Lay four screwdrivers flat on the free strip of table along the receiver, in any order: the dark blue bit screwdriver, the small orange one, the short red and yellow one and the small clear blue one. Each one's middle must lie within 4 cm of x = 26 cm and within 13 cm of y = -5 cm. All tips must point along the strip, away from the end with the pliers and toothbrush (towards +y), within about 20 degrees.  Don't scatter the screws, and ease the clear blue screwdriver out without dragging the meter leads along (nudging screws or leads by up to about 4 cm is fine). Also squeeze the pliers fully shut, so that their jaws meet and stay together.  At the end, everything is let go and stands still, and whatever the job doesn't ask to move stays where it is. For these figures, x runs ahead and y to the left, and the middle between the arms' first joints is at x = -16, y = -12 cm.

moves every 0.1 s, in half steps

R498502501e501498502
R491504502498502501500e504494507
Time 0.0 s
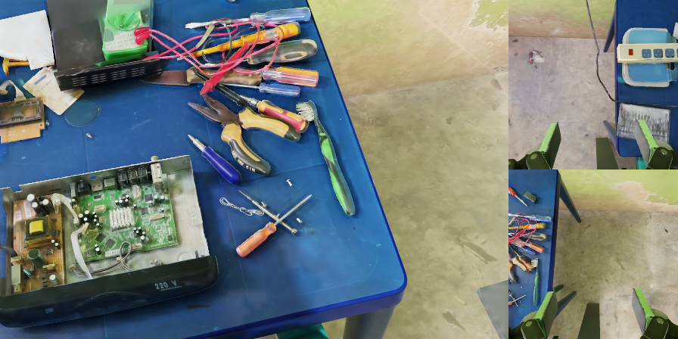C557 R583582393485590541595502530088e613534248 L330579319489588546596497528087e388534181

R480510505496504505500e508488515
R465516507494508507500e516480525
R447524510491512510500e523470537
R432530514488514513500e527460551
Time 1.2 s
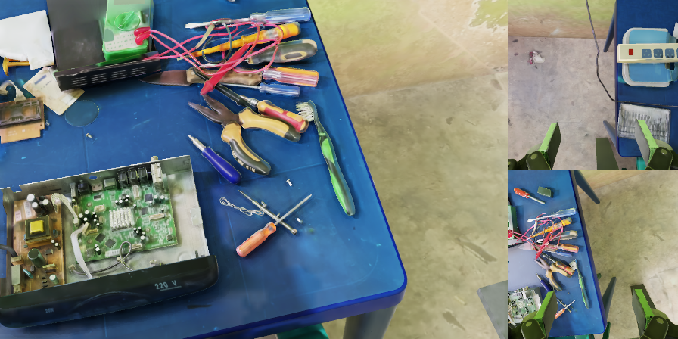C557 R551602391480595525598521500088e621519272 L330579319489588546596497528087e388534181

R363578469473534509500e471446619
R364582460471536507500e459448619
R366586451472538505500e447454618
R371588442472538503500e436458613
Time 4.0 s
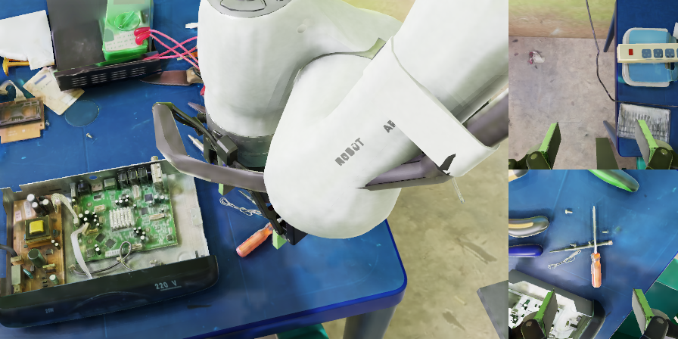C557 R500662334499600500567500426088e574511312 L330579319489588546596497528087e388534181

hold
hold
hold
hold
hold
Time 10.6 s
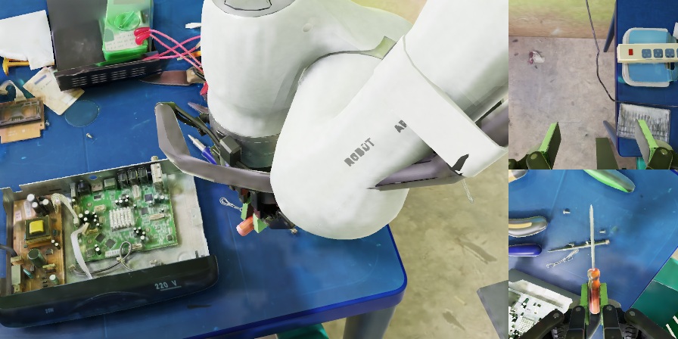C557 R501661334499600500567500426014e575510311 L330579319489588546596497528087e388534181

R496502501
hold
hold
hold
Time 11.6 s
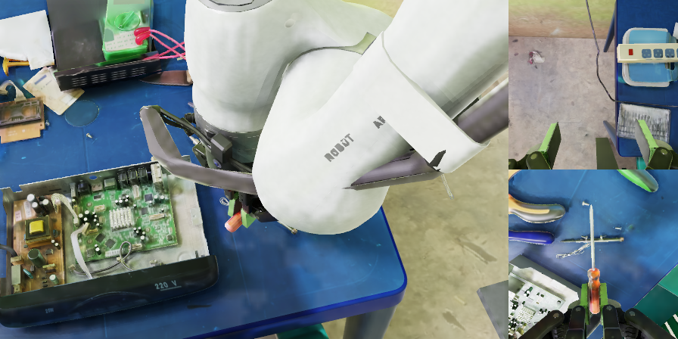C557 R496660335498600501578502437014e573511312 L330579319489588546596497528087e388534181

R446506516499444498490
R443506518499444498490
R443506518497444497490
R446506516497444497490
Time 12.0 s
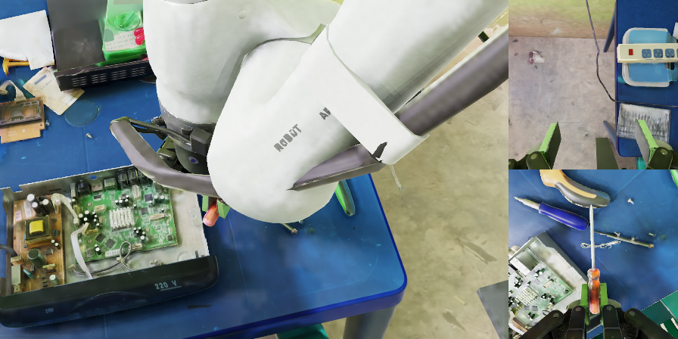C557 R488660338498600501593502463014e567513313 L330579319489588546596497528087e388534181

R444504516497444497490
R444504516497444497490
R444504514497446497490
R444504514497444497490
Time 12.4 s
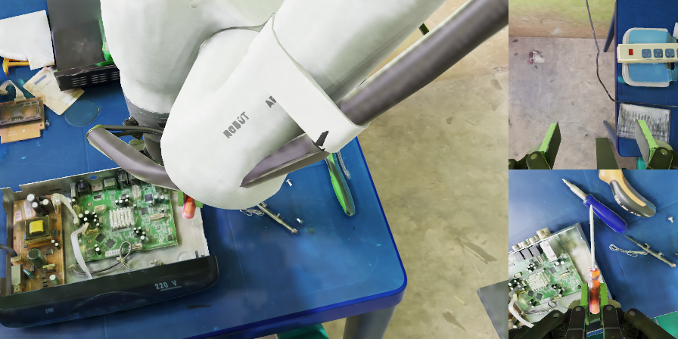C557 R480661341499600501600501490014e561516315 L330579319489588546596497528087e388534181

R444504516497444497490
R444502516497444497490
R443502518497444497490
R443502518497444497490
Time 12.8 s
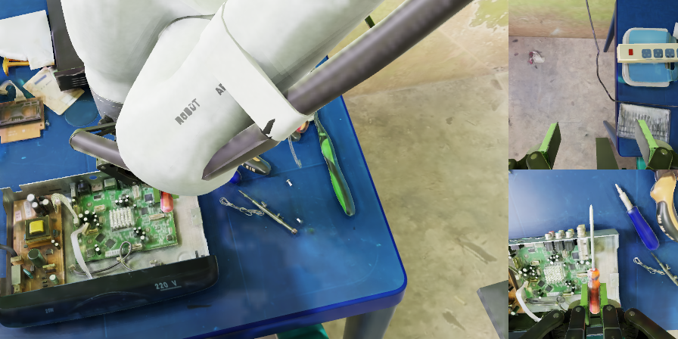C557 R472661343499600500598501519014e556519317 L330579319489588546596497528087e388534181

R443502519499442498490
R443502519499442498490
R443502518499442498490
R443502518499442498490
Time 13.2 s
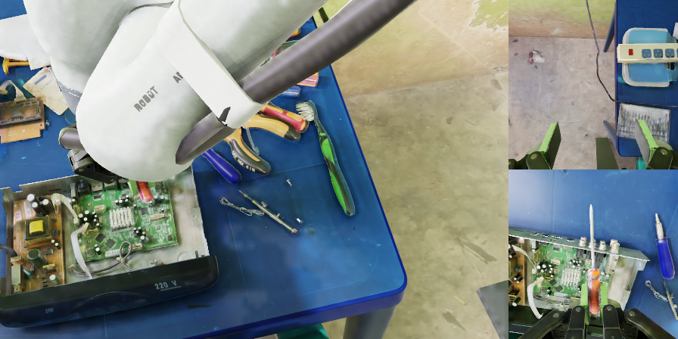C557 R464661346500600500589500546014e552522319 L330579319489588546596497528087e388534181

R441502517499442498490
R441502517496442499490
R441502517496442499490
R441502517497442497490
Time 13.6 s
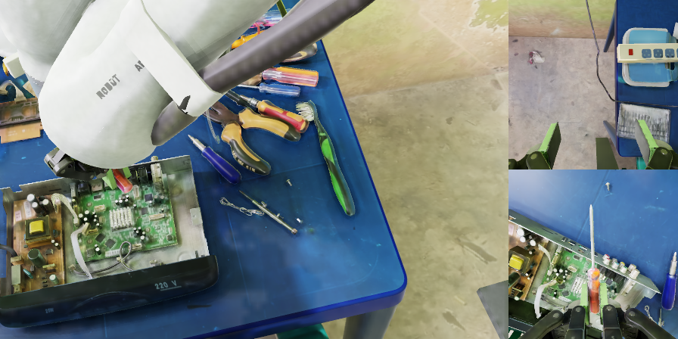C557 R456661349500600500572500570014e547526322 L330579319489588546596497528087e388534181

R441502519499442498490
R439502516499442498490
R439502516498442499490
R440502515496442499490
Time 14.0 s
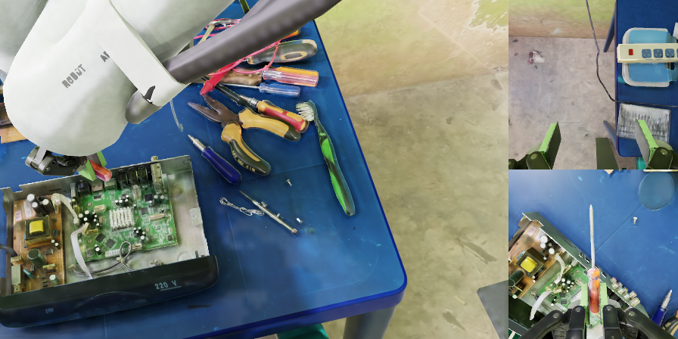C557 R447661352500600501549499587014e543530325 L330579319489588546596497528087e388534181

R439500516497442497490
R439500516497442497490
R438500516497442497490
R436500515496442499490
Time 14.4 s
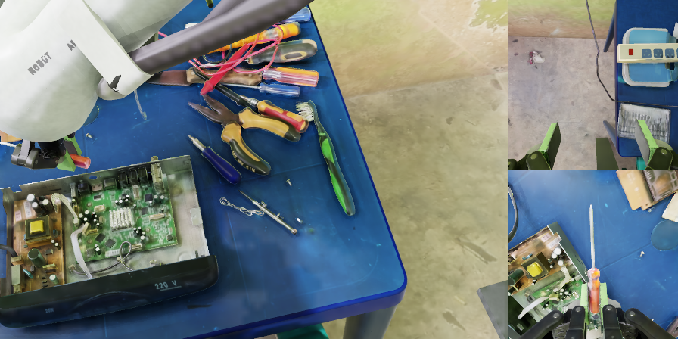C557 R440661355501600501521499598014e539536329 L330579319489588546596497528087e388534181

R438502514496442499490
R438502514496442499490
R438500514496442499490
R438514514496444499490
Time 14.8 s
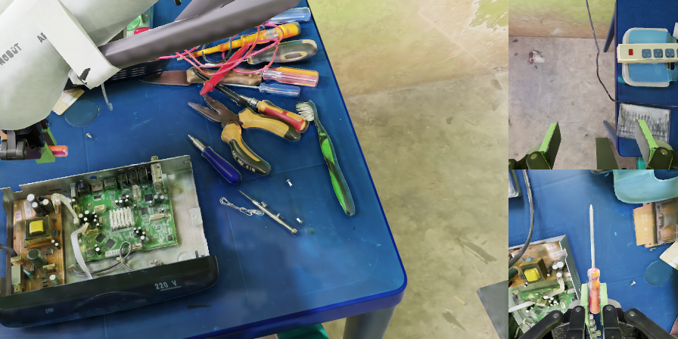C557 R432661358501600501493499600014e535542332 L330579319489588546596497528087e388534181

R439526512496446499490
R455526506496462499490
R468536502496476499490
R480538497496486499490
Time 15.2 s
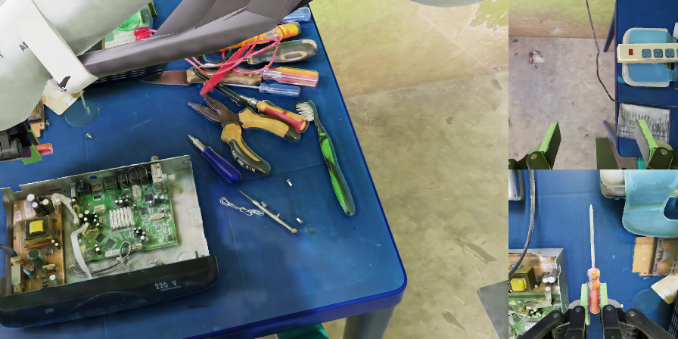C557 R426666360501600501475499597014e531549334 L330579319489588546596497528087e388534181

R487534494496490499490
R489528493496492499490
R488522492498492501490
R488518492498494501490
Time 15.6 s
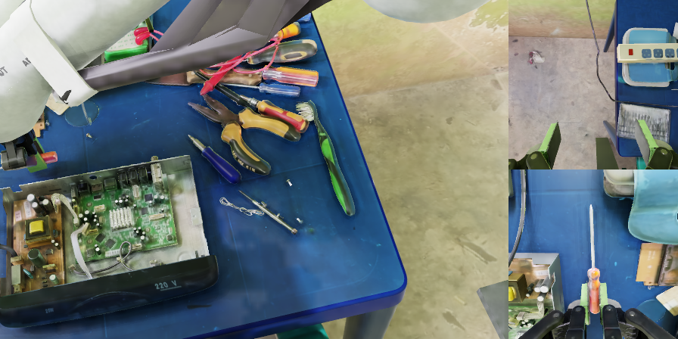C557 R426671360502600501474500596014e529552335 L330579319489588546596497528087e388534181

R488516492497494503490
R488512492497494503490
R488512492497494503490
R488512492497494503490
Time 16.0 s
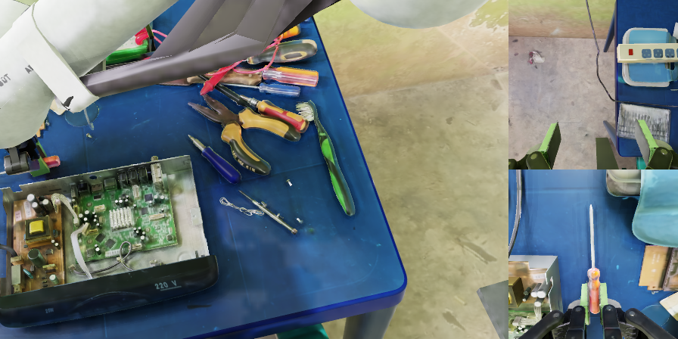C557 R426673360503600501473500596014e529554335 L330579319489588546596497528087e388534181

R487510494497496503490
R485508494497496503490
R485504494499496504490
R487502494499496504490
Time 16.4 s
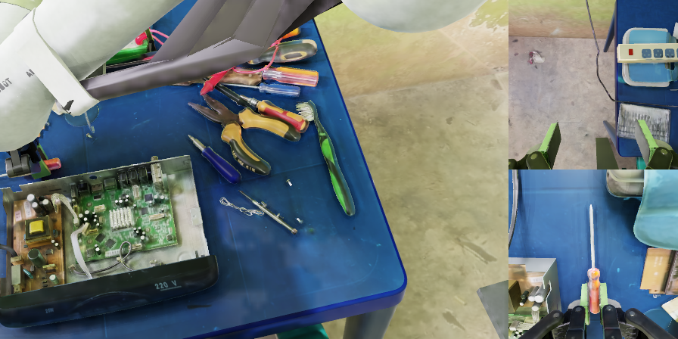C557 R426675360503600501473500596014e528555335 L330579319489588546596497528087e388534181

R488500492499496504490
R488498492497496503490
R488498492
R489500493
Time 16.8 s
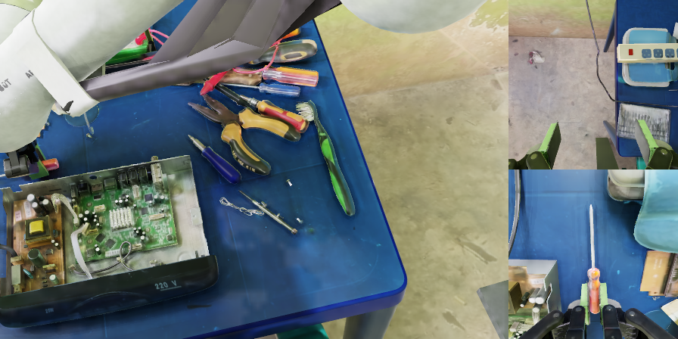C557 R425675359502600501472500596014e528555335 L330579319489588546596497528087e388534181

R493500496
R497502497
hold
hold
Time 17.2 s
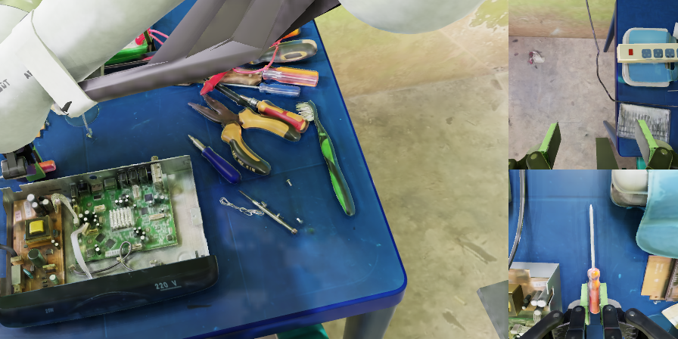C557 R424675359501600500471500596014e528555336 L330579319489588546596497528087e388534181

hold
hold
hold
R501498498500500500514
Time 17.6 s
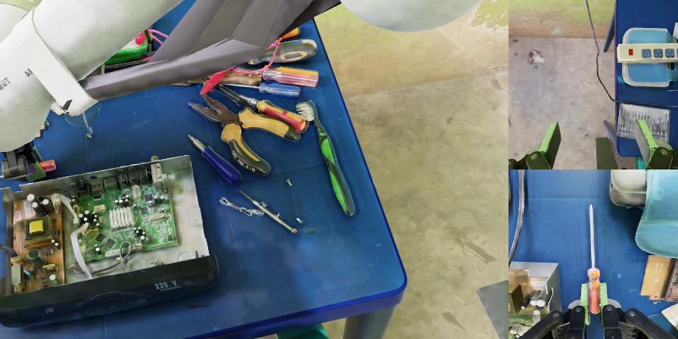C557 R424675359501600500471501596014e528555336 L330579319489588546596497528087e388534181

R501498498500500500512
R500498500500500500512
R502500501
hold
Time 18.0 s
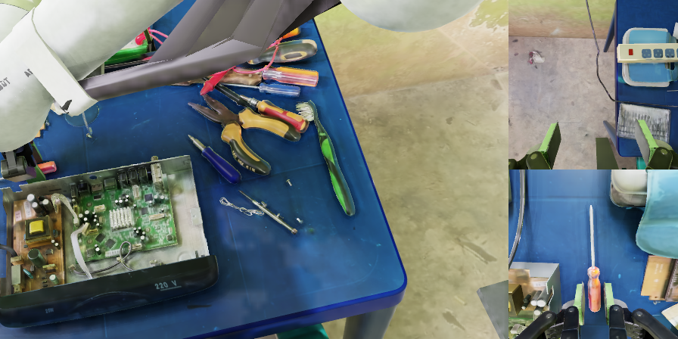C557 R424675359501600500471501596026e528555336 L330579319489588546596497528087e388534181

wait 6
R502478501
R502458501
R510428503500504500500
R520402503500506500500
R554414509499518498500
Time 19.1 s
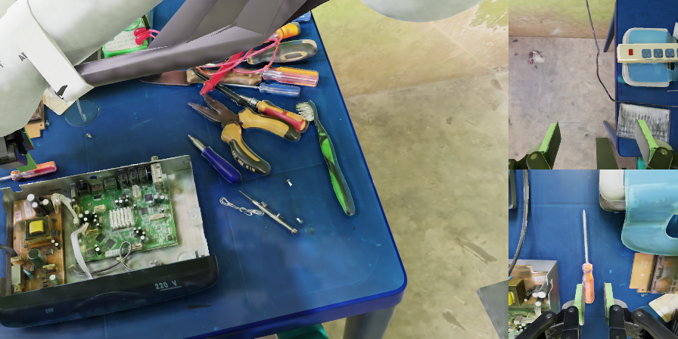C557 R423668361499600501472499596026e530552336 L330579319489588546596497528087e388534181

R586436513497530495500
R601464509498536493500
R613482512497540495519
R615488513497544497519
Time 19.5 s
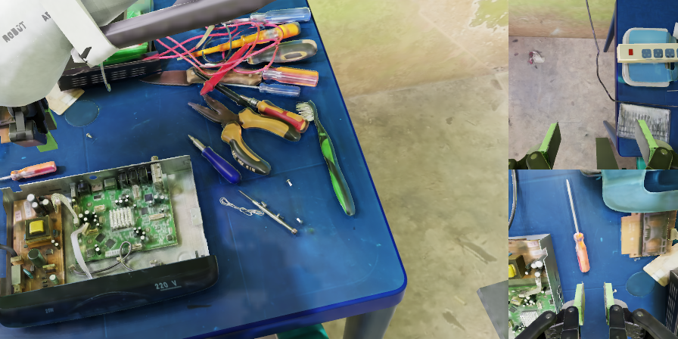C557 R433663365500600500485500599033e536544337 L330579319489588546596497528087e388534181

R605488512499542498518
R607486517499544498505
R609482518500544500500
R602480516500542500500
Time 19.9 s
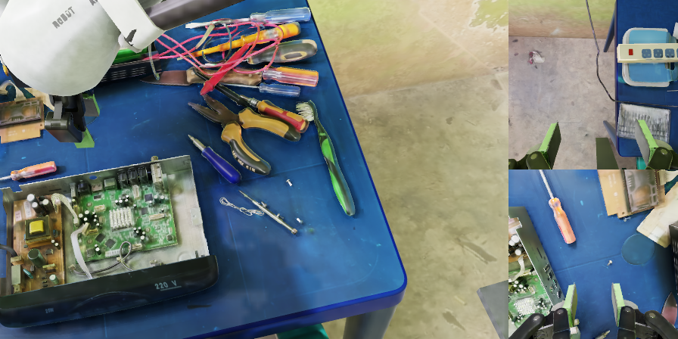C557 R445664369501600500503500600045e541537337 L330579319489588546596497528087e388534181

R605480517500544500500
R609480518500546500500
R600480515500542500500
R603480516500544500500
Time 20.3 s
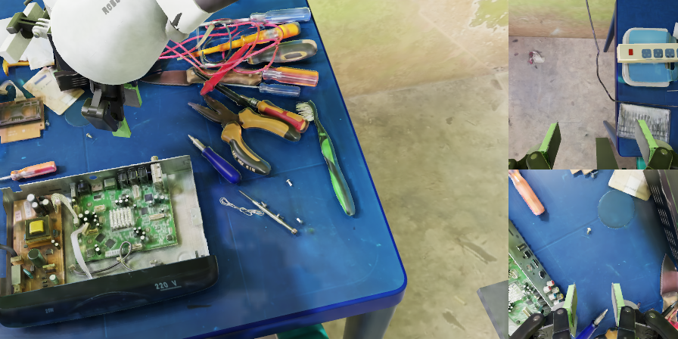C557 R458664373501600500521500598045e547531336 L330579319489588546596497528087e388534181

R605480519500546500500
R597480516500542500500
R599480517499544502500
R597480516499544502500
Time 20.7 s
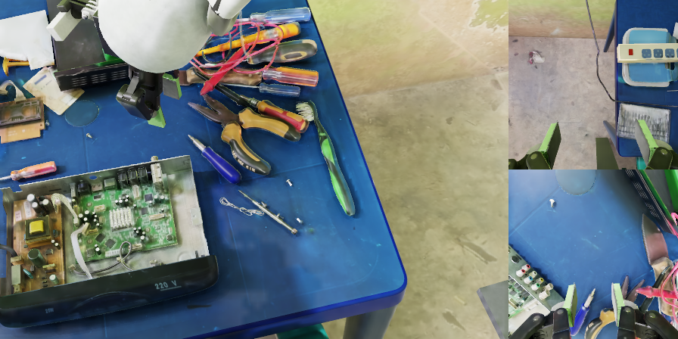C557 R470664378501600499538500592045e552527335 L330579319489588546596497528087e388534181

R595480516499544502500
R571480507499532502500
R562482502499528502500
R552486500499526502500
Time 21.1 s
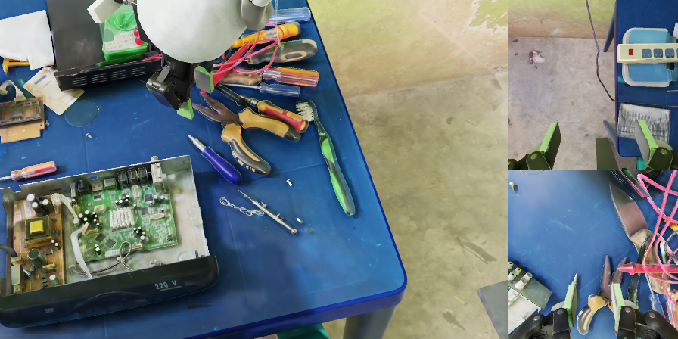C557 R479664381501600499550500587045e556524335 L330579319489588546596497528087e388534181

R549488501499526502500
R547488503499526502500
R543488502501522502500
R534484499502518501500
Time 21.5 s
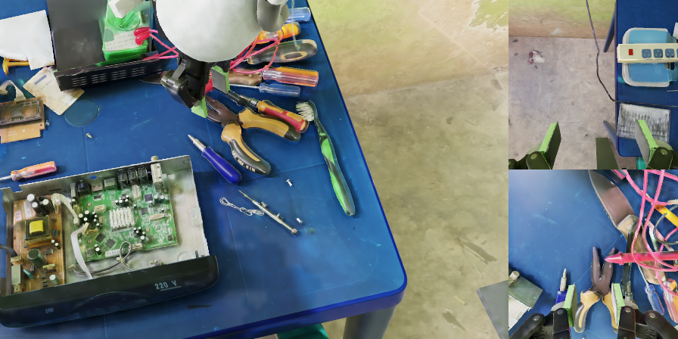C557 R484665382501600499556500583045e558523335 L330579319489588546596497528087e388534181

R526488497500516500500
R522492496499514502500
R520496495499514502500
R519498497499512502500
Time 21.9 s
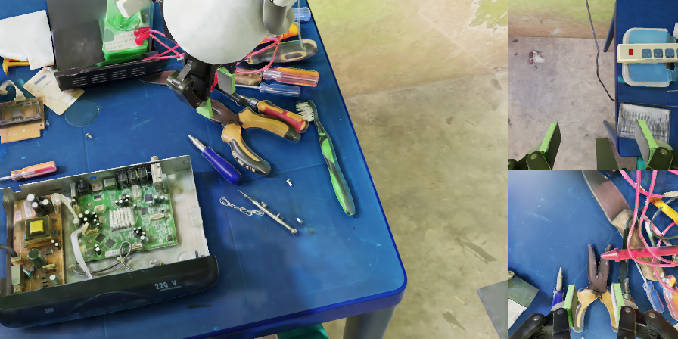C557 R486666382501600499558500581045e558523335 L330579319489588546596497528087e388534181

R518498497499512502500
R514498495499512502500
R511496497499510502500
R509494496500510500500
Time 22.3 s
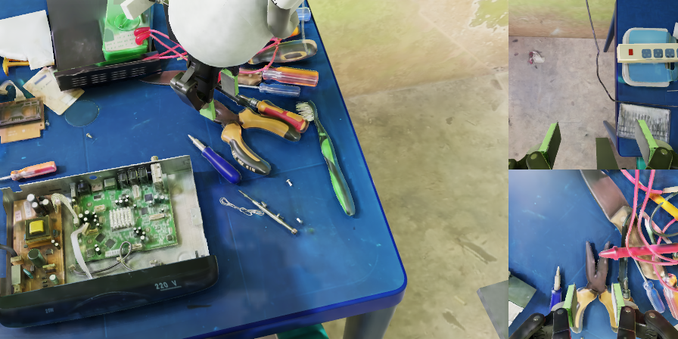C557 R487667382501600499559500581045e558523335 L330579319489588546596497528087e388534181

R509494498500510500500
R509494498500510500500
R509494498500510500500
R507494496500508500500
R505492495
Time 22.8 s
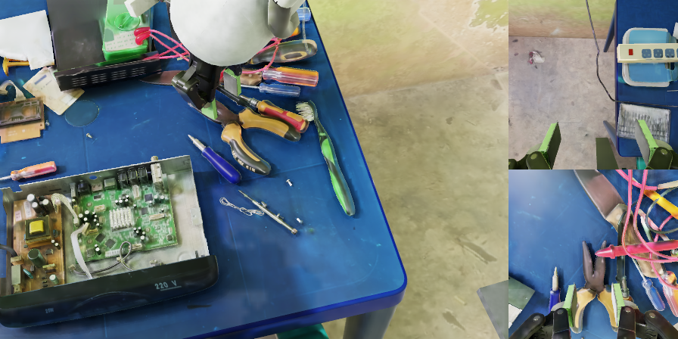C557 R488667382501600499562500579045e558523335 L330579319489588546596497528087e388534181

R504492495
R502492494
R501492496
R501494496
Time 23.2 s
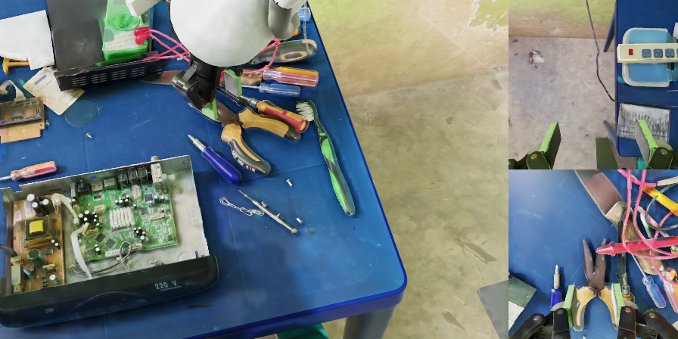C557 R488666382501600499562500578045e559522334 L330579319489588546596497528087e388534181

hold
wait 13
R493508502
R490516506
R488526505
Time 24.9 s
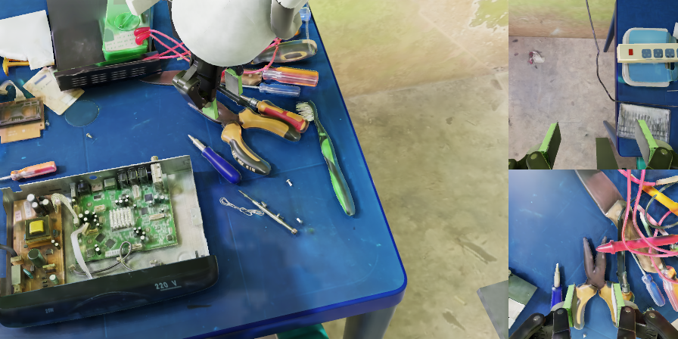C557 R488666381501600499562500578045e559522334 L330579319489588546596497528087e388534181

R488536505
R491534504
R491536504
R490534506
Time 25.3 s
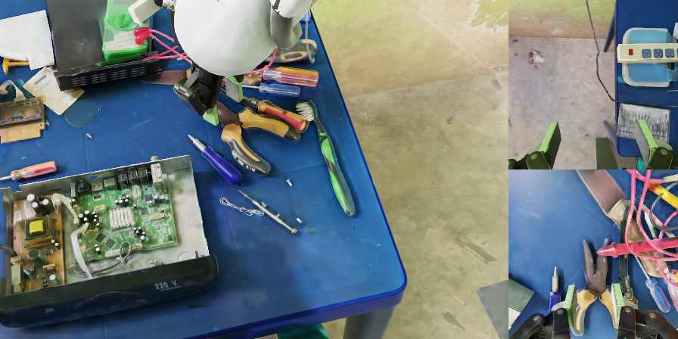C557 R488669381501600499562501578045e557523335 L330579319489588546596497528087e388534181

R490530508
R490530508
R490528508
R487526509
